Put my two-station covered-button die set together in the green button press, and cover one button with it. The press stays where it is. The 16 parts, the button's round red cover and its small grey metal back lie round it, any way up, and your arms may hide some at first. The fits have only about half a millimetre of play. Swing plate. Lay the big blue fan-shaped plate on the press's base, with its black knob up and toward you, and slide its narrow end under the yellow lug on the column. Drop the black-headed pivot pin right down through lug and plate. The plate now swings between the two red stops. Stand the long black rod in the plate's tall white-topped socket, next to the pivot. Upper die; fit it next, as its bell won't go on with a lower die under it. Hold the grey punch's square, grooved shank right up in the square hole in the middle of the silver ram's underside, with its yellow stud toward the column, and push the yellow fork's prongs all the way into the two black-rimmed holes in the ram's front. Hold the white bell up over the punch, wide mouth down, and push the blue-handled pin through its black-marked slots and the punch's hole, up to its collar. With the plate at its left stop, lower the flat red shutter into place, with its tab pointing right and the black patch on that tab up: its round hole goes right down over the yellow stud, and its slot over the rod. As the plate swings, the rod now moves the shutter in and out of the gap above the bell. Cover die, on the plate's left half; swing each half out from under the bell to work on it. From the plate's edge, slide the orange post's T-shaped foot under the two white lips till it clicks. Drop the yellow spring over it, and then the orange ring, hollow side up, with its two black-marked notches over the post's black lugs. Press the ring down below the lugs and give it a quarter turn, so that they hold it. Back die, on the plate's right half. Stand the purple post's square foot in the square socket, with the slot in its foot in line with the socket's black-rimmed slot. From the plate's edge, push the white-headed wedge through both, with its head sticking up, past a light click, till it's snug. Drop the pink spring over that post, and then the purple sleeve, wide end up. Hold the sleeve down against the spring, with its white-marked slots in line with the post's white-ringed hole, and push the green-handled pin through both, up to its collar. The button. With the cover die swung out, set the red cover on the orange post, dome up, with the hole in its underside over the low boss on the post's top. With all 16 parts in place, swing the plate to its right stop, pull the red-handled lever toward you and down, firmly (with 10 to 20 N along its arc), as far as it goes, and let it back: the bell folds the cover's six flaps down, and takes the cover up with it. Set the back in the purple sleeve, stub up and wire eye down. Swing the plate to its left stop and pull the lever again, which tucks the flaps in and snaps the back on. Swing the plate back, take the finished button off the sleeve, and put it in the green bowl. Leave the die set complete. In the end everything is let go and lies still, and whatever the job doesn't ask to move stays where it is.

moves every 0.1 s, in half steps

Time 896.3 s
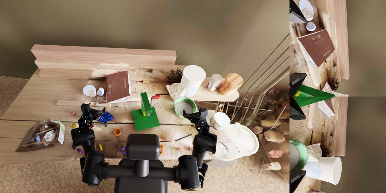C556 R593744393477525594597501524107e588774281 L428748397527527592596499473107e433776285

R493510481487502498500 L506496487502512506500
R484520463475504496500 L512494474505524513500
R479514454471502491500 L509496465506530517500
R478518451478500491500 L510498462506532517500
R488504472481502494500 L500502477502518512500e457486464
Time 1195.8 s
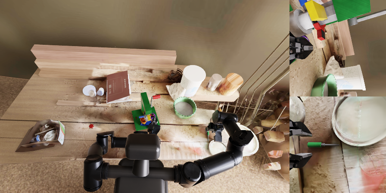C556 R649810373501600509401500514042e632709309 L533788391514514598596521483000e442762324

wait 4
R498514501
R499526503
R499528498
R501518497
R501514497
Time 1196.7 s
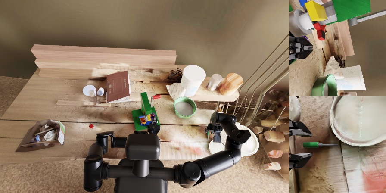C556 R649815373501600509401500514042e631711310 L533788391514514598596521483000e442762324

R500514500
R500516500
R500514500
R500514500
R500514500
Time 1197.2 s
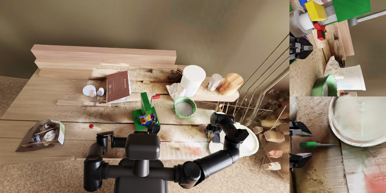C556 R649818373501600509401500514042e631712312 L533788391514514598596521483000e442762324

R500510500500500500464
R500504500500502500464
R500500500500502500475
R500500500500500500492
R500500500500500500492
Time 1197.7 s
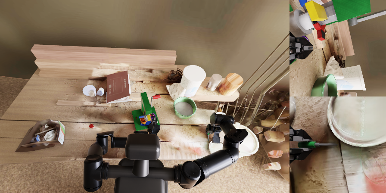C556 R650819373501600509401500515015e630713312 L533788391514514598596521483000e442762324

R500500500500500500492
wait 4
R492470503501500502490
R488440502501502504490
R491448512
R467470520505504509490
R440484522505506515490 Le502514482
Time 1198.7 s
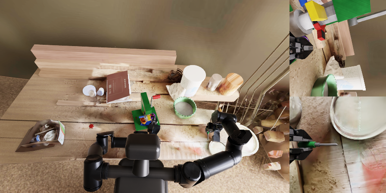C556 R644811374497599510402495517015e632710310 L533787391514514598596521483000e442762324

R427482527506508517490 Le501516478
R430488523506510517490 L499504498
R427494522506508517490
R430496519504508518490
R454496513502504512490
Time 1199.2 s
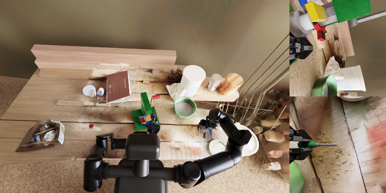C556 R627809380483597515405480524015e632710309 L532788391513514598596521484000e442764321

R452496515504504511490 Le503510486
R435496521505508515490 Le503512484
R425496521504508518490
R453498511502504510490
R451496511504504511490e498494505
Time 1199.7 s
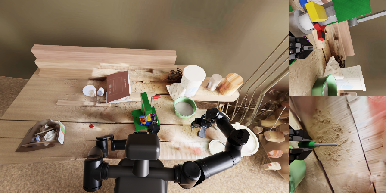C556 R613808384474594520410469529015e632711310 L533788391514514598596521484000e442765319

R437494519505508515490
R427492520504508516490
R450494516502504512490
R450498514502504512490 Le503508486
R439496520505508513490 Le503510486
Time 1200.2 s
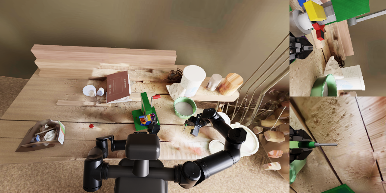C556 R600807389464590525416457534015e631712311 L533787391514514598596521483000e442766319

R423496522506508517490
R448498510502504512490
R450498514502504510490 L500502506
R439494526503506514490 L502504512
R423494528504506516490 L502504516
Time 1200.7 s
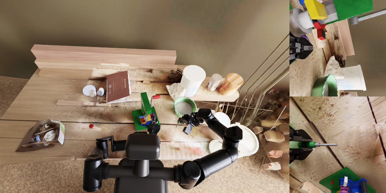C556 R585807394456584530424447537015e629714313 L533788392514514598596521483000e443766318

R449496517503504509490 L500502513
R449498518503502508490 L500502513
R443496529502504510490 L501504515
R428494535503504514490 L500502517
R453496523503504508490 L498502513
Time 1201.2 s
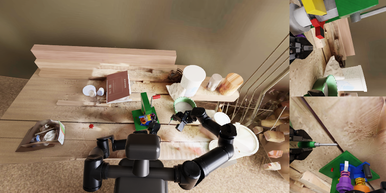C556 R571806401450580534430440539015e625717318 L533789395514514598596521483000e444766319

R456498525503502508490e482500526 L500502513
R445496535502504510490e472500536 L501502515
R435494543503504508490 L500502517
R456492531 L500502513
R455494529502502506490 L500502506
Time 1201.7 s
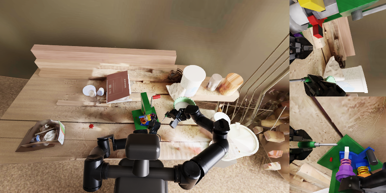C556 R559806408447576537435435540015e620718325 L534790398514514598596521483000e445766319

R450496539503504508490
R440496541503502508490
R456498531
R465496526501502504490
R470496524502502506490
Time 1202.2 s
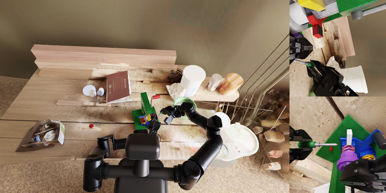C556 R549805416444573539439432541015e613721331 L534790398514514598596521484000e445765319

R471496519
R478498516499502504490
R481496513
R485498512
R486496509
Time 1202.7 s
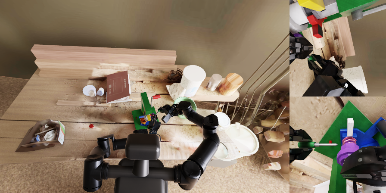C556 R544805419443572540441430541015e609722334 L534790398514514598596521484000e445765319

R486496509
R488496509501502502490
R486496509
R491498505
R492496503
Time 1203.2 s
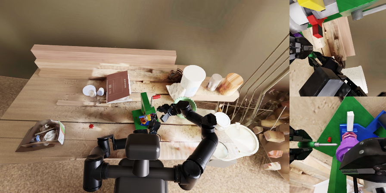C556 R542805421443571541442430541015e607723335 L534790398514514598596521484000e445765319

hold
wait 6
L500508500
L500514500
L499518498
L499518496
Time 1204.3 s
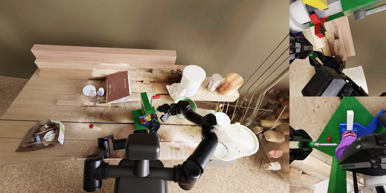C556 R542805421443571541442430541015e607723335 L534791398514513598597520484000e446766319

L497518497
L496522495
L496524495
L495526493
L496520495
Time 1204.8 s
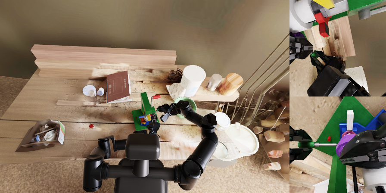C556 R542805421443571541442430541015e607723335 L534793398514513598597520484000e446766318

L496516495e498496505
L496516495e498496505
L494514496
L494516496
L494514496
L496514495
L496514495
L496514495
R499502498501498502490 L496514495
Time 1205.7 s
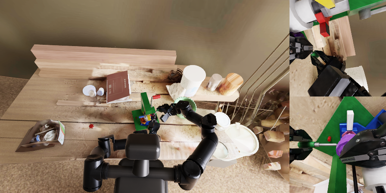C556 R542805421442571540442430541015e607723335 L534793398514513598597520484000e446766319

R497502497502496499490 L496514495
R496504495 L496514495
R490504489 L496514495
R494504489 L496514495
R497504491 L496514495
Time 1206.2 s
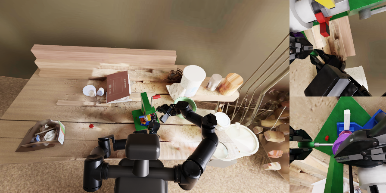C556 R540804420442571540442429540015e608723334 L534793398514513598597520484000e446766319

R496504489 L496514495
R496504489 L496514495
R493504486 L496514495
R491504486 L496514495
R491504486 L496514495
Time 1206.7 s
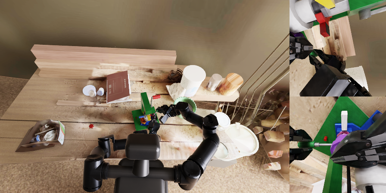C556 R540804418443571541441430540015e609722333 L534793398514513598597520484000e446766319

R488504485 L496514495
R485504482 L496514495
R488502485 L496514495
R486502484 L496514495
R482504481499496503490 L496514495
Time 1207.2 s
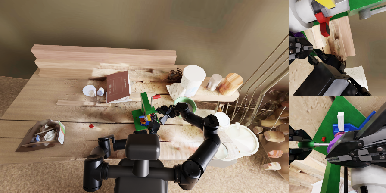C556 R539804417444571542441430540015e610722333 L534793398514513598597520484000e446766319

R482504481497494503490 L494514496
R500500500500500500490 L495514498
R500500500500500500490 L495514498
L495514498
L494514496
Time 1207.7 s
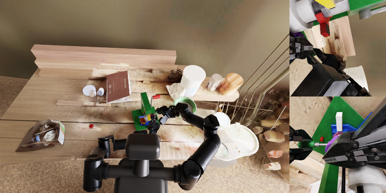C556 R538805416443571541441430540015e610722332 L534793398514513598597520484000e446766319

L494514496
L497514497
R499500496 L497514497
R498500494498502501490 L495514498
R495502491 L494514496
R491502488 L494514496
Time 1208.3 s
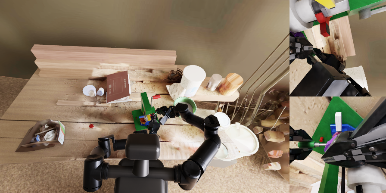C556 R538804415443571541442430541015e611722332 L534793398514513598597520484000e446766319

R488500485 L495514498
R491500486 L495514498
R489500487 L495514498
R489502487 L495514498
R488502485 L495514498
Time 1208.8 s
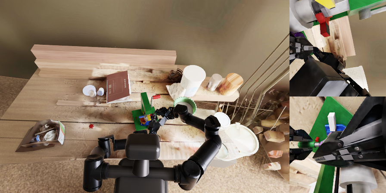C556 R536804412443571541442430541015e612722331 L534793398514513598597520484000e446766319

R489502487 L494514496
R489502487 L494514496
R489502487 L495514498
R489502487 L497514497
R486504484 L497514497
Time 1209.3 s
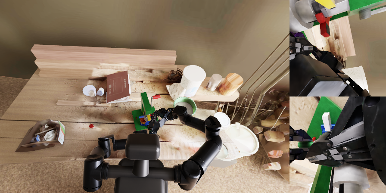C556 R534805410443571541442430541015e613722330 L534793398514513598597520484000e446766319

R490502491 L496514495
R494502494 L496514495
R494502494 L497514497
R494502494 L497514497
R494502494 L496514495
R494502494 L496514495
R500500500 L496514495
L496514495
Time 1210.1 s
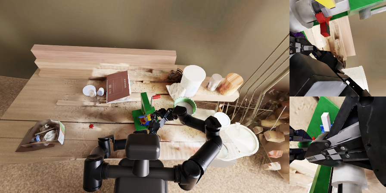C556 R534804410443571541442430541015e613722330 L534793398514513598597520484000e446766319

L494514496
L495514498
L497514497
R500500500500502500514 L496514495
R500500500500502500509 L496514495
R500500500500500500507 L494514496
